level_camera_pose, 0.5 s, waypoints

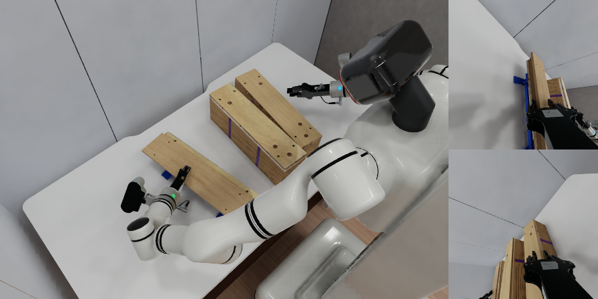R 238 914 874, -88 38 28, 45 84 29, 24. L -123 930 544, 17 57 81, 39 -79 47, 39. Camera 1032, 0 82 57, 100 0 0
R560729469412538528545584529024 L469733386517557581539421547039

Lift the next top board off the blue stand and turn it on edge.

L470730386518557580540421547017
